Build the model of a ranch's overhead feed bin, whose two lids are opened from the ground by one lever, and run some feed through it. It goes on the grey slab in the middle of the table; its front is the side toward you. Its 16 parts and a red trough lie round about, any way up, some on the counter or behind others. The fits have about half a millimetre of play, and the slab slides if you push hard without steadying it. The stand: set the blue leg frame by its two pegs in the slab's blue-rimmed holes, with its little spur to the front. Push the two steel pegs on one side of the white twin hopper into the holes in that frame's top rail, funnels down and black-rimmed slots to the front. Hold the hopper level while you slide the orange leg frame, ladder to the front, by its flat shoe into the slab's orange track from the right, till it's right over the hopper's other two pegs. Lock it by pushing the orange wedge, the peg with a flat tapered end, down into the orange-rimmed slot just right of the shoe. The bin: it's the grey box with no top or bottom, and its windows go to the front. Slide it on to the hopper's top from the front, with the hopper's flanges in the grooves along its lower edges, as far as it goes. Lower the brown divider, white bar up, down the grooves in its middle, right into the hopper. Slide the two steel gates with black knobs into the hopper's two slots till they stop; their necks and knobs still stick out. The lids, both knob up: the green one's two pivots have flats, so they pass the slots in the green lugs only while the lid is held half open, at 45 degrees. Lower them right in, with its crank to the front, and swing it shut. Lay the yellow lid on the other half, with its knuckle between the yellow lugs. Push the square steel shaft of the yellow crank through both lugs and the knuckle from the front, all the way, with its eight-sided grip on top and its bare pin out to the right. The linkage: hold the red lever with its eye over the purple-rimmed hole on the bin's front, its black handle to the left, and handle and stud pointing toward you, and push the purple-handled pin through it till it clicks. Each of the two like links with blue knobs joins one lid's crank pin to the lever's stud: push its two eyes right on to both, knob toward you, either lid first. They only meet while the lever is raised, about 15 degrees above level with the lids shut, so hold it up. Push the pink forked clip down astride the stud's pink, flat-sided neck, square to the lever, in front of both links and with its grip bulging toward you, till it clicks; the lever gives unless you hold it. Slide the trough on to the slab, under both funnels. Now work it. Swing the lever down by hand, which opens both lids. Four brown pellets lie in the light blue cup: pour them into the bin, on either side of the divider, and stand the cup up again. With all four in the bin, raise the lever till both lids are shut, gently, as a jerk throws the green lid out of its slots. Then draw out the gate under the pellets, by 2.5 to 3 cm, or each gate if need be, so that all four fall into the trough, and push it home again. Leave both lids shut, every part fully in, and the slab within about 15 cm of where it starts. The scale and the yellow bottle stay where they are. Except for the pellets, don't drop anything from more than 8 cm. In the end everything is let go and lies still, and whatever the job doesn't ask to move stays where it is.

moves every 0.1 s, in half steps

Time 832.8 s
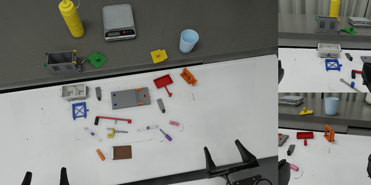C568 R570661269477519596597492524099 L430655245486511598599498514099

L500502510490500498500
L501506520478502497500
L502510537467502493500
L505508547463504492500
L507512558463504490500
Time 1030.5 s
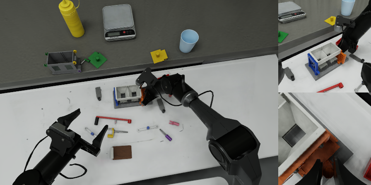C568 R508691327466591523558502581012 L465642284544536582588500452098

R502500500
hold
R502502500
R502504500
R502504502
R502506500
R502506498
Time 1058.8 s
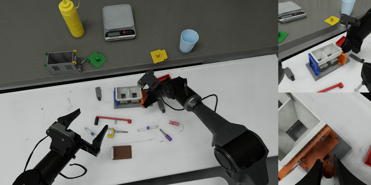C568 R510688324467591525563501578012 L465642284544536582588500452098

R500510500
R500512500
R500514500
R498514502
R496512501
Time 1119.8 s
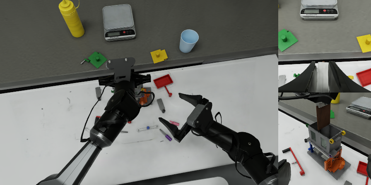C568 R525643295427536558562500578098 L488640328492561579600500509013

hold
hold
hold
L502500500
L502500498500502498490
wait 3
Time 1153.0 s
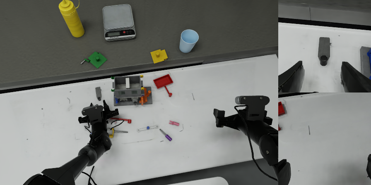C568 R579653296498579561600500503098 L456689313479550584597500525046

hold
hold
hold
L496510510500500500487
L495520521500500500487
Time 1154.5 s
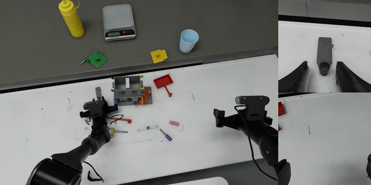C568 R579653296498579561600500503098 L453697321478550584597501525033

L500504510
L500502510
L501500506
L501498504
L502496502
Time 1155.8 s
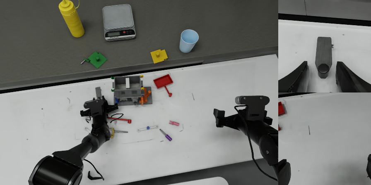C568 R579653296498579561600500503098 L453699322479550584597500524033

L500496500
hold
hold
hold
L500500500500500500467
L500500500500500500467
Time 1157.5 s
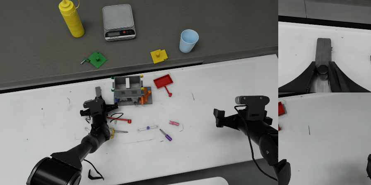C568 R579653296498579561600500503098 L454696322479550584597498525013

L501462492
L512470465495504505490
L522480437491508507490
L522494439491508507490
L529500432491512505490
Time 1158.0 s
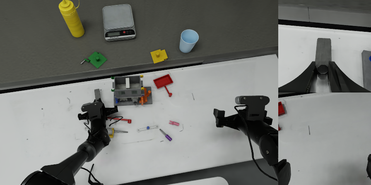C568 R579653296498579561600500503098 L455690315480551583597499524013

L530500426493512505490
L531500420493512507490
L531498418493512507490
L530498416495512507490
L525500417495512507490
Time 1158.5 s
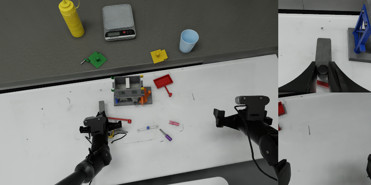C568 R579653296498579561600500503098 L462687300486554583599501516013

L529502418494514509490
L531502418494516509490
L525506435496514510490
L538504464499510506490
L555500488504508503490
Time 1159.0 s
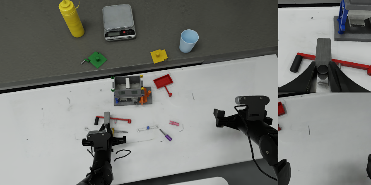C568 R579653296498579561600500503098 L469684288493554584600501508013

L566502517506506501490
L567504535508502501490
L558512540506500503490
L538516526
L529526521499502508490
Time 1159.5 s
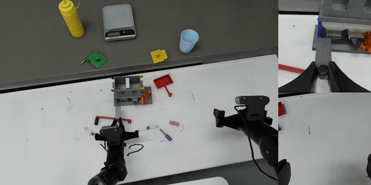C568 R579653296498579561600500503098 L480682294494550587600496509013

L525532518499502508490
L526532516499502508490
L522528516499502508490
L518524515499502506490
L514524512499502508490
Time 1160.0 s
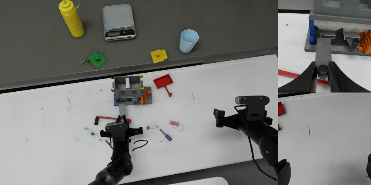C568 R579653296498579561600500503098 L483685297493550586599496510013

L510524512499502508490
L504526513499502508490
L500526512499502508490
L500522510501502506490
L501518506501504506490
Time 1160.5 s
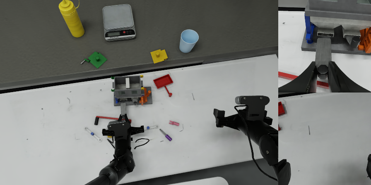C568 R579653296498579561600500503098 L484687299493550586599497510013

L501512504501504506490
L501512504501502506490
L501512504499502506490
L500512502499502506490
L500510502
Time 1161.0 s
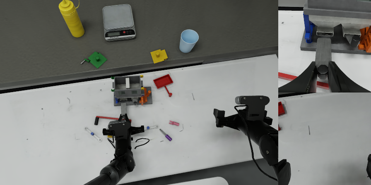C568 R579653296498579561600500503098 L484688299493550586600498510013

L500506502
hold
hold
hold
hold
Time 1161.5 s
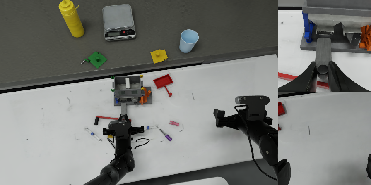C568 R579653296498579561600500503098 L484689300493550586600499509013

L502498502
L501496506502504500490
L501498508
L498500510
L501502508
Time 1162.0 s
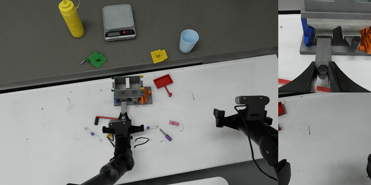C568 R579653296498579561600500503098 L484688301494549587600501507013

L501502508
L503502505
L504504503
L504504499
L504504499
L505504497
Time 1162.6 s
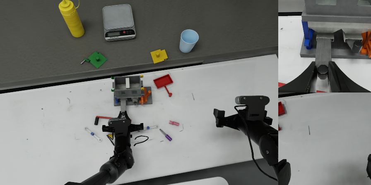C568 R579653296498579561600500503098 L484688302493549587600500508013

L505504497
L504504499
hold
hold
hold
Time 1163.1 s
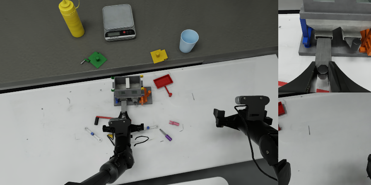C568 R579653296498579561600500503098 L484689302494550587600500507013

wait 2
L500498502
L499500504498498500490
L499500504
L499500504
L497502504
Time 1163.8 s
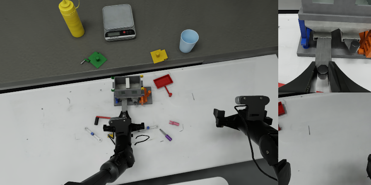C568 R579653296498579561600500503098 L485688303494550586600498508013

L495500503
L495500505
L497500506
L497500508
L497498508
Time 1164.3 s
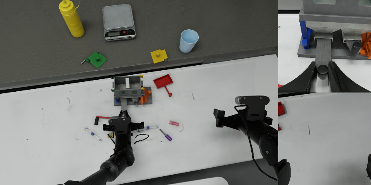C568 R579653296498579561600500503098 L484689304494550586600498508013

L498498510
L501498508
L501498508
L499500504
L500500502
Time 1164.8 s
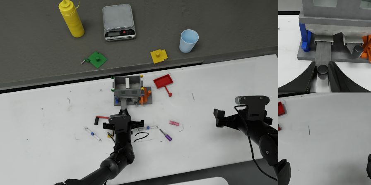C568 R579653296498579561600500503098 L484689305493550586600498509013

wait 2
L499498506
L500498512
L499498516
L499498516
L499498516
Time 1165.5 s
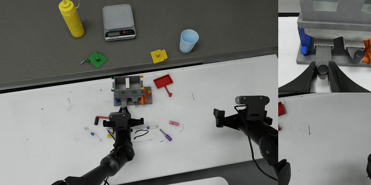C568 R579653296498579561600500503098 L484689307493550586600499508013

L499498516
L499498516
L499498516
L500498514
L500498514
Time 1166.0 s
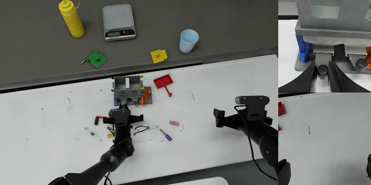C568 R579653296498579561600500503098 L484689311493550586600499509013

L499498516
L499498516
L500498512
L501498508
L501498506
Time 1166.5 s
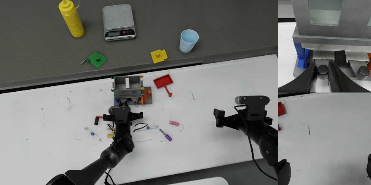C568 R579653296498579561600500503098 L483689314493550586600499509013

L501498506
L501496504
L500496502502502500490
L500496502
hold
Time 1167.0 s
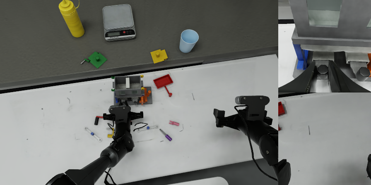C568 R579653296498579561600500503098 L483688314494550586600500508013

hold
hold
hold
L500498500500498500514
L500498500500498500510
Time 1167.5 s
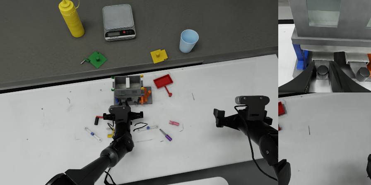C568 R579653296498579561600500503098 L483689314494550586600500507019

L500498500500500500507
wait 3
L501492492
L505486483
L503476470
L502472460
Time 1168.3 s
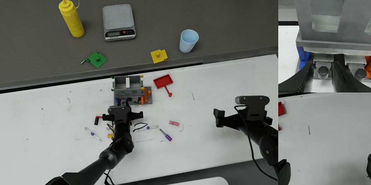C568 R579653296498579561600500503098 L483685313494550587600498509022

L479458466501506504500
L455446479503512505500
L436440492505518507506
L431444501507522507506
L439456502507522507507
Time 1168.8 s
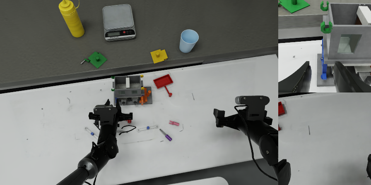C568 R579653296498579561600500503098 L473672310500545589600500500029

L447464500505522505500
L456472499503522505506
L460478498501520504500
L466484499501516504506
L468486499502514502500
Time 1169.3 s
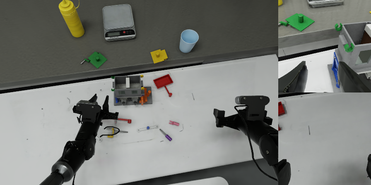C568 R579653296498579561600500503098 L464664311511541591599504486038

L472488500502512502505
L472488500502512500500
L473488502502512500506
L473488502502510498500
L473486502502510498500
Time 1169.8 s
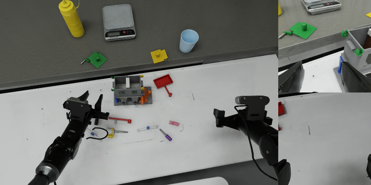C568 R579653296498579561600500503098 L459660312518539590597507477046

L473484502502508498500
L474484510505510497500
L477482519507512497500
L481470546513516496500
L485466568517520497500
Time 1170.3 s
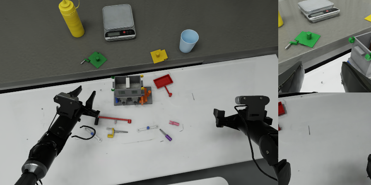C568 R579653296498579561600500503098 L453654315527534590594512468046

L492476564515516496500
L493488570513518496500
L492496578513520496500
L488498585513520496500
L486504587513520496500
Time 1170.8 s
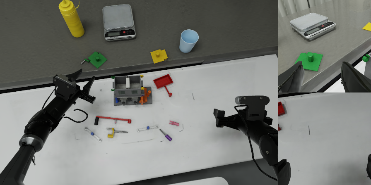C568 R579653296498579561600500503098 L452652330541527587586520453046

L486508589511520496500
L486508577509516495500
L485512570507514495500
L484510564505510493500
L484508560503506492500
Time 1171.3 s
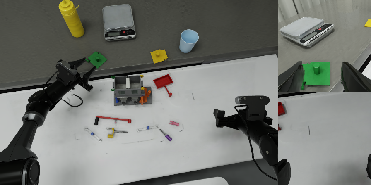C568 R579653296498579561600500503098 L451658344554525580576526441046

L485500544504502490500
L487500532500498488500
L488498524498494488500
L486498522498492488500
L486496522498492488500
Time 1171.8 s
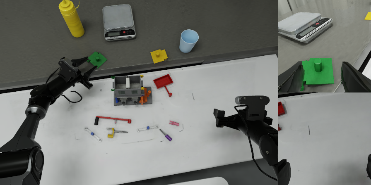C568 R579653296498579561600500503098 L450664348558527577573525436046

L485494520500492488500
L485490520500492486500
L485490520500490486500
L487488520500490488500
L487484518500490488500
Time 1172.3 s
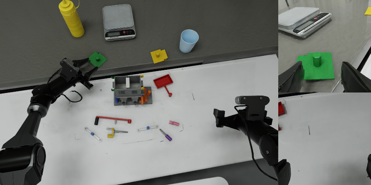C568 R579653296498579561600500503098 L450667349559529575572523435046

L487478516502490488500
L487474516504488488500
L485472516504488486500
L485472516504488486500
L486470514504488486500
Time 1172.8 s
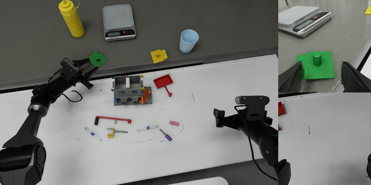C568 R579653296498579561600500503098 L450668350559529575572522434046

L488472514504490488500
L490478511503492492500
L493484507501494496500
L495492503
L498494502
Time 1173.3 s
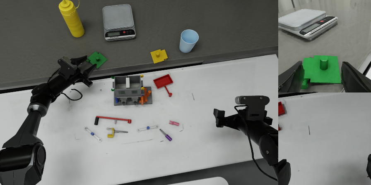C568 R579653296498579561600500503098 L449666351557525578576519438046

L500494500
L500494500
L500494500
hold
hold
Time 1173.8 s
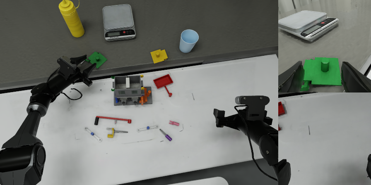C568 R579653296498579561600500503098 L449664352557525578576519438046

hold
hold
hold
L511510510500500500486
L519516519500500500486
L526524526500502500493
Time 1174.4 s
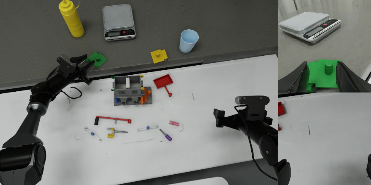C568 R579653296498579561600500503098 L448664354556524579577521439033

L530532527
L527528519
L524524516
L520522515
L520520515
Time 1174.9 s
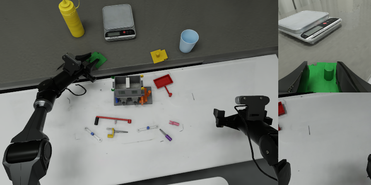C568 R579653296498579561600500503098 L451667358556524579577520439033

L519518509
L519518509
L519518509
L519518509
L519518507
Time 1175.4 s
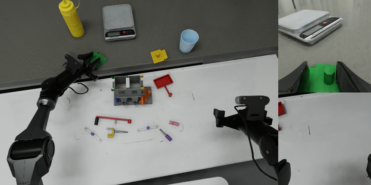C568 R579653296498579561600500503098 L453668360557524579577520439033

L517516507
L515514505
L514512502
L512512500
L512512500
